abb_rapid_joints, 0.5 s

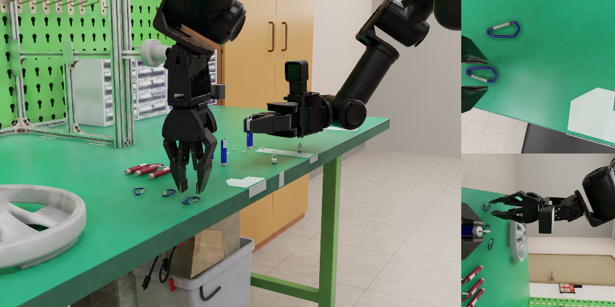R joints -48 -24 116 -58 -69 -53 24, 410 61 98, 19 98 0, 98 -19 0, 13. L joints -84 54 -121 -104 42 51 -29, 388 313 29, -1 -2 -100, -97 -23 1, 27. Camera -173 1087 297, 51 -83 -22, -85 -53 0
T_ROB_R: MoveAbsJ [-47.5,-23.7,115.6,-58.0,-68.7,-53.3,24.4], vmax, fine, tool0;
T_ROB_R: g_MoveTo 12.6;
T_ROB_L: MoveAbsJ [-83.6,54.0,-121.4,-103.7,42.3,50.6,-28.6], vmax, fine, tool0;
T_ROB_L: g_MoveTo 26.7;

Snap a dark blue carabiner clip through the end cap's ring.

T_ROB_R: g_MoveTo 0.0;
T_ROB_L: MoveAbsJ [-86.8,54.2,-125.1,-103.4,46.5,50.5,-25.8], vmax, fine, tool0;
T_ROB_L: g_MoveTo 27.5;
